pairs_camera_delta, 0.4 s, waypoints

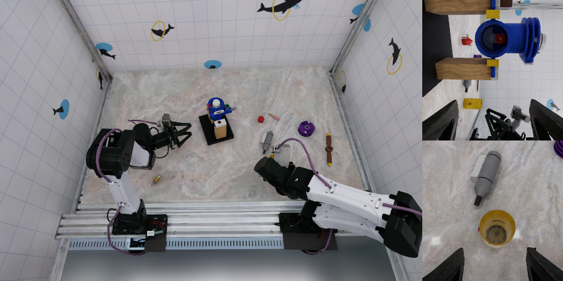R 239 88 918, 9 -27 96, 100 6 -8, 52. L -90 -41 973, 91 -35 22, 1 -51 -86, 59. Camera 945, -4 -49 -87

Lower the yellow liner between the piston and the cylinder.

R: position x=+2 y=-11 z=+32 rotation rx=+0.4 ry=-0.7 rz=-0.5 grip=+1 | L: position x=+0 y=+0 z=+0 grip=+1
